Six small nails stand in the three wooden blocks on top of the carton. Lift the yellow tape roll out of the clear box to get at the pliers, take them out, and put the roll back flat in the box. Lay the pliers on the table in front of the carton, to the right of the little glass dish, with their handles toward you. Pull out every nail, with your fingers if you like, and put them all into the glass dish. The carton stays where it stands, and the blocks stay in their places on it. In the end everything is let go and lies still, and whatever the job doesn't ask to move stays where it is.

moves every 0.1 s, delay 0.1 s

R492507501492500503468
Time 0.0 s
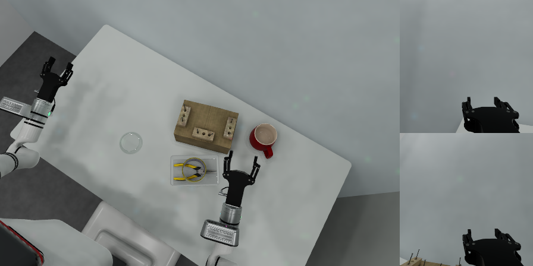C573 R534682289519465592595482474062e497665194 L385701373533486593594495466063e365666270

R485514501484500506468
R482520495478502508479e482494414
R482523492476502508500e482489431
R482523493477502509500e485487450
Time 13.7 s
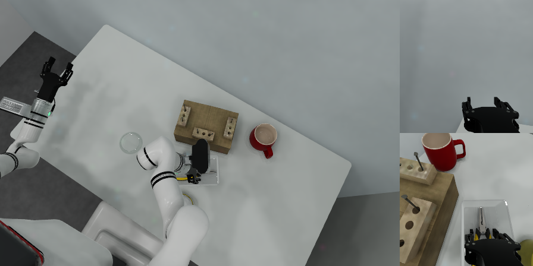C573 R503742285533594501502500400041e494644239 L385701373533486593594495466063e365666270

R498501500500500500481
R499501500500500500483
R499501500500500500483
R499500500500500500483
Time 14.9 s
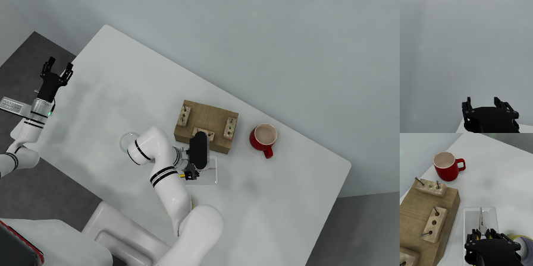C573 R499722286532595503509500400040e500637241 L385701373533486593594495466063e365666270

R486494513500484500490
R483498516500483500490
R480500517501482500490
R478501516501482500490
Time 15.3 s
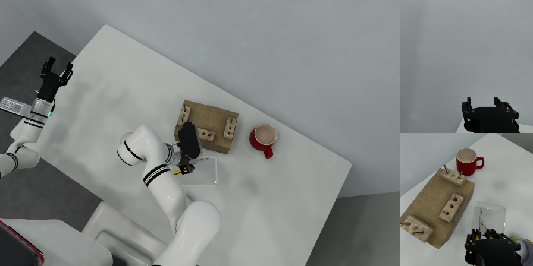C573 R493722292531595510531500405040e499635243 L385701373533486593594495466063e365666270

R480501516500482499490
R480501517500481499490e493493507
R479501517501481500490e494492507
R479500517501482500490
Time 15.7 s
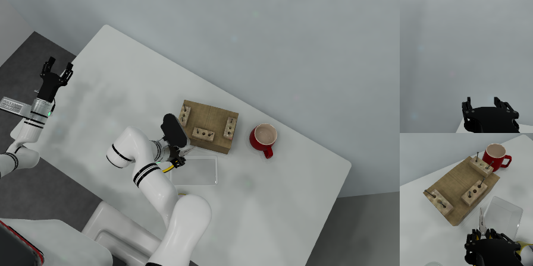C573 R483723299526595519559500420040e495634245 L385701373533486593594495466063e365666270

R481499518501483500490
R479501517500482500490
R480503516500482500490
R481504515501482500490
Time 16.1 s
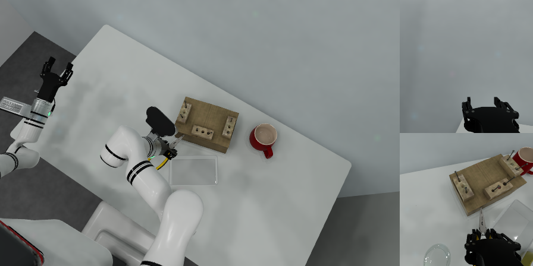C573 R475724305520595525579500438040e493633247 L385701373533486593594495466063e365666270

R484509513501484500490
R486513512500485500490
R491520508500492500490
R494523505
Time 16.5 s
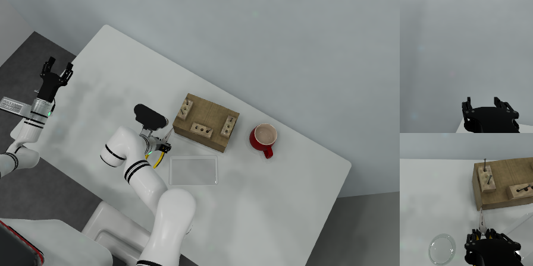C573 R470729309516595529588500452040e490635247 L385701373533486593594495466063e365666270

R496522501
R497518501e488502502
R498512501e492499503
R498508503
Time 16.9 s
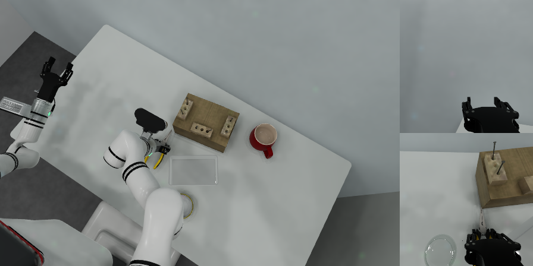C573 R469737309516595528588500452040e485637247 L385701373533486593594495466063e365666270

R499508502
R501508500
R501508500
R501508500
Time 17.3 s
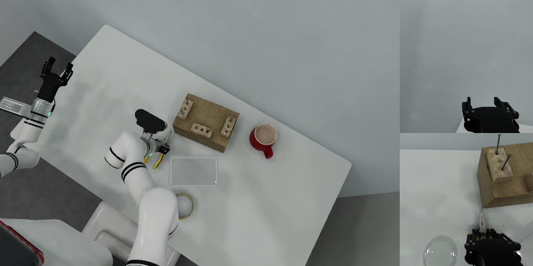C573 R469740310516595529588500452040e483638247 L385701373533486593594495466063e365666270

R500507500
R501506500e495498502
R501504500e497497502
R500499503
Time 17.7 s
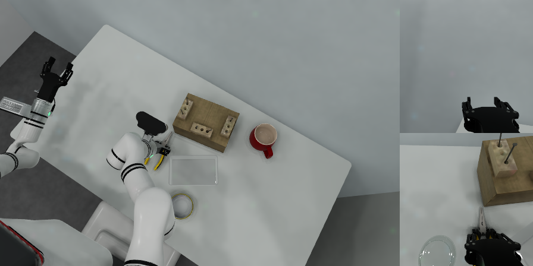C573 R469743309515595528588500452040e481639247 L385701373533486593594495466063e365666270

R501499501
hold
hold
R503499501
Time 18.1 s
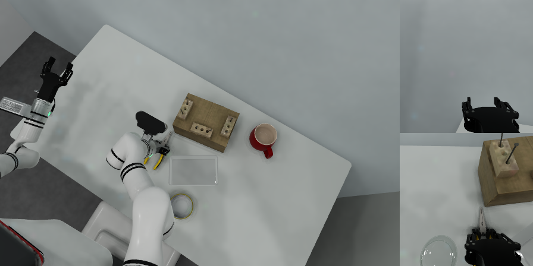C573 R468743310515595528588500452040e481638247 L385701373533486593594495466063e365666270

R502499501
R502500501
hold
hold
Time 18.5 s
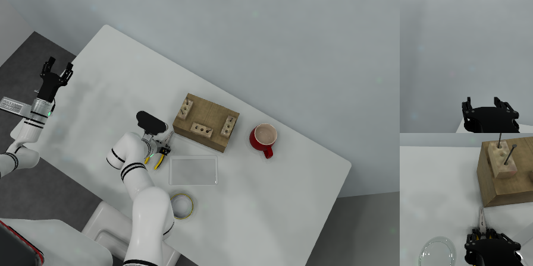C573 R469743310516595528588500452040e481638247 L385701373533486593594495466063e365666270

R499500500500500500514
R499500500500500500514
R499500500500500500511
hold
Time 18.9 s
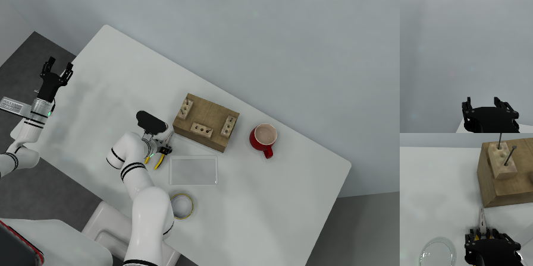C573 R469743310516594529588500452053e481638247 L385701373533486593594495466063e365666270

hold
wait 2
R500484500
R500467500499499501500
R505458496498499501500
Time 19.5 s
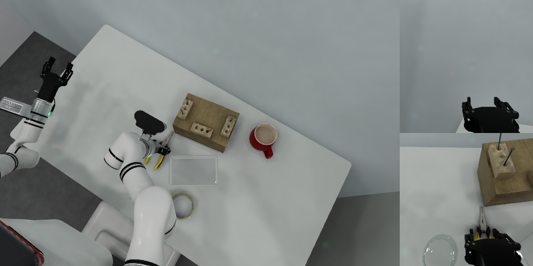C573 R467735309514595527588500453053e486634248 L385701373533486593594495466063e365666270

R510458490
R510472479498500500500
R511486471
R511495471498500500500
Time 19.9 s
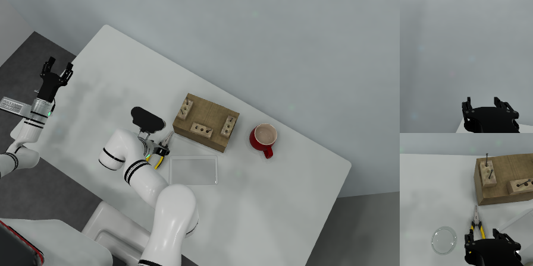C573 R469725301513596525588500453053e496629247 L385701373533486593594495466063e365666270

R511498471
R511499468499500501500
R510501464498499501500
R509500478
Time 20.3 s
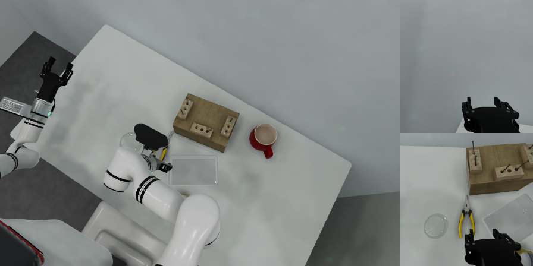C573 R472725288512597523589501454053e505628243 L385701373533486593594495466063e365666270

R508500477
R508500470499500500500
R510502463497500501500
R508501479
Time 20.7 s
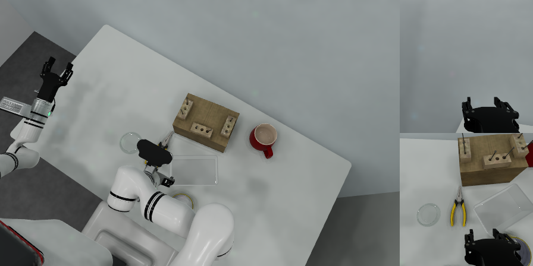C573 R474725276510597522589501455053e510629239 L385701373533486593594495466063e365666270

R508501480
R507500476499500500500
R507501474
R507500481
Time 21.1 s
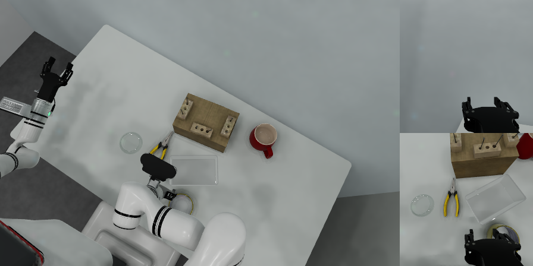C573 R476725267510597520589500455053e515629235 L385701373533486593594495466063e365666270

R505500484
R505500487499500500500
R504501490e506508489
R504501491e505509489
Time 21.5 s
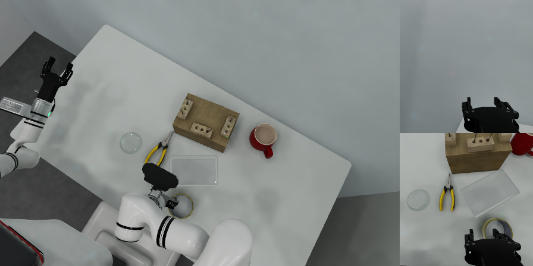C573 R478725262510598520589500455053e517631231 L385701373533486593594495466063e365666270

R502501490
R501500491
R503500492
R504501493
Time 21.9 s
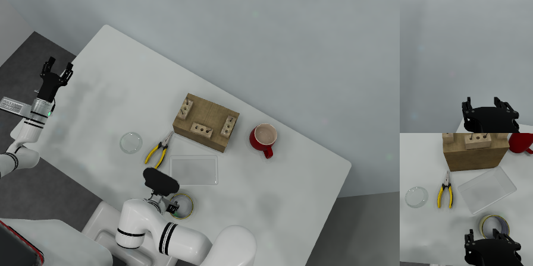C573 R477725259509598519589500455053e518632229 L385701373533486593594495466063e365666270

R503501496e503505493
R502500498e502504495
hold
hold
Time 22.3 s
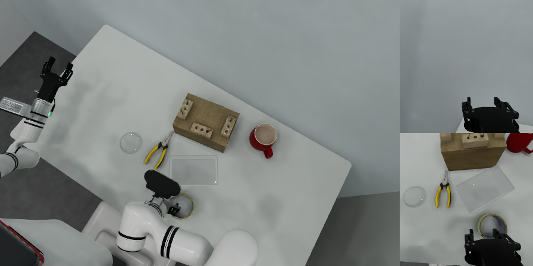C573 R478725258510598519589500455053e519633227 L385701373533486593594495466063e365666270

hold
hold
R500510501499499501473
R501518502499499501473
R502518502500500500483
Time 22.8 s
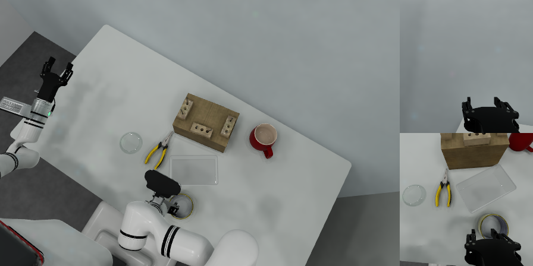C573 R479730259509598519589500455028e519635226 L385701373533486593594495466063e365666270

R500514502
R499511502e496514492
R500509501e497514490
R500509499
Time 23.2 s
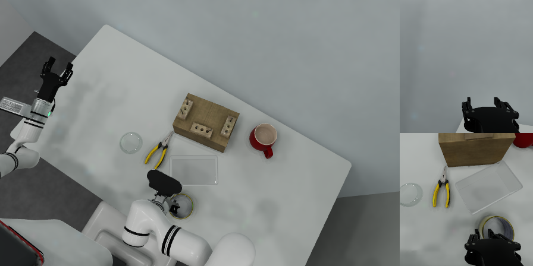C573 R479734259509598519590500456026e518638225 L385701373533486593594495466063e365666270

R500508501
R500508501
R500507501
R500506501e497510493
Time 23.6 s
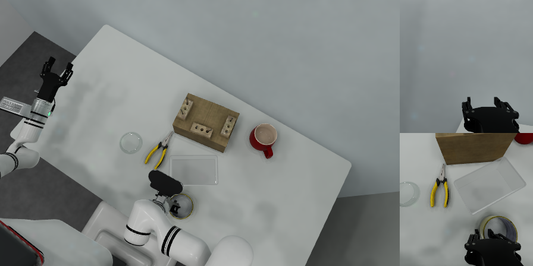C573 R479737260509598519590500456026e517641223 L385701373533486593594495466063e365666270

R500503501e498509493
R500502498
hold
hold
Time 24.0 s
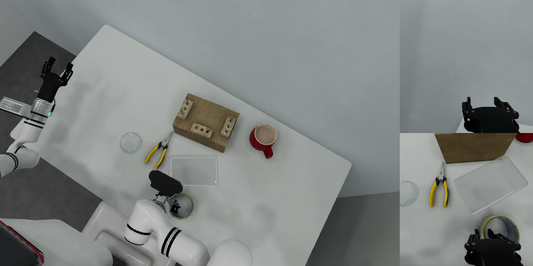C573 R479737260509598519590500456026e516643221 L385701373533486593594495466063e365666270

hold
R501500500500500500474
R501500500500500500474
R501500501500500500486
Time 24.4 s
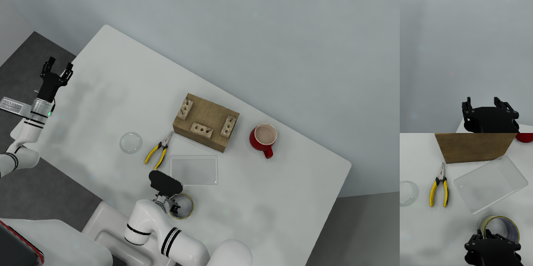C573 R479738260509598519590500456006e517643221 L385701373533486593594495466063e365666270

R501500501500500500495
R501500500500500500495
R501500500500500500495
R500484500
R500468500
R501457502
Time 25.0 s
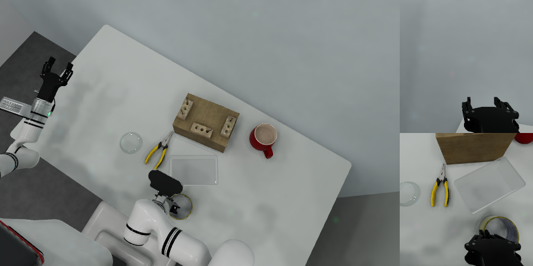C573 R478731260508598519590501456006e518640223 L385701373533486593594495466063e365666270

R503452501
R504464506
R507479511
R510490521
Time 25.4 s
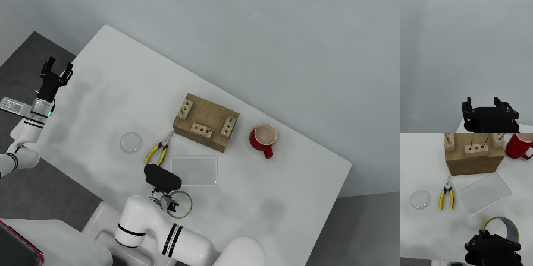C573 R480716263509598519590501456006e520632227 L385701373533486593594495466063e365666270

R512495531
R509498526
R509499526
R510500531
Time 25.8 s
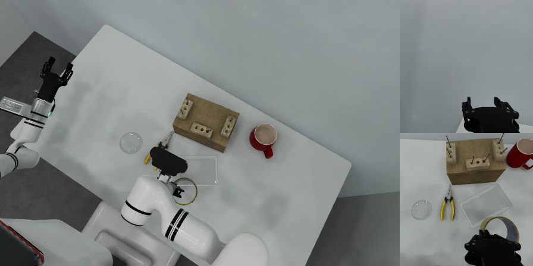C573 R484716275509598519590500456006e519629230 L385701373533486593594495466063e365666270

R511499535
R509501533
R508504533
R505511522
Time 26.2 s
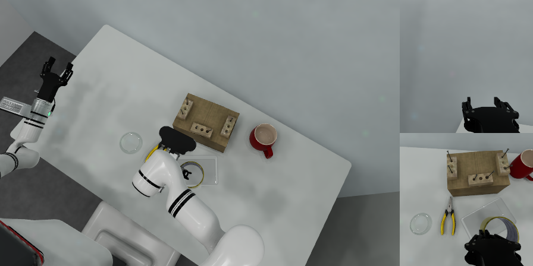C573 R489717288510598519590500456006e517628233 L385701373533486593594495466063e365666270

R501517512
R498525503
R498527501
R497525498
